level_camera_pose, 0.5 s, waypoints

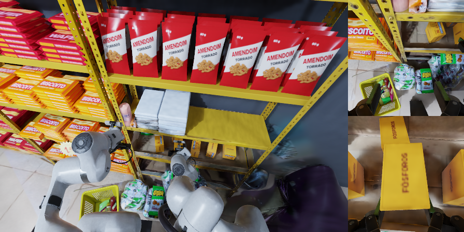R 60 1052 581, 4 69 72, 100 0 -5, 67. L -274 743 434, 4 87 49, 100 1 -8, 90. Camera 1146, 2 75 66, 100 -3 0
R515763395504569572600500495067 L432686358504587549600501492090

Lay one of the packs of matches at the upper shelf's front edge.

R523730363501564577593528476027
